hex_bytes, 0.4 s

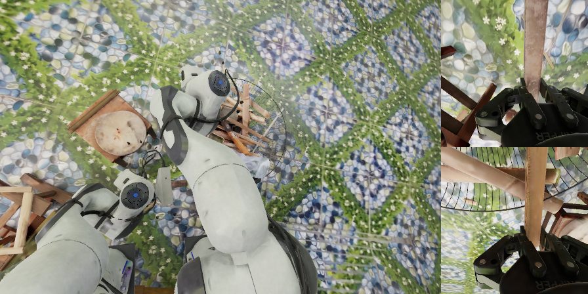R 24 778 294, -28 94 18, -57 -2 -82, 28. L -86 915 -44, -2 100 2, 11 2 -99, 29. Camera 1112, 26 95 15, 97 -26 0

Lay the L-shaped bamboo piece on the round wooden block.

7D780A7497FF80F800FEA7C17A2A538007F8663FFD
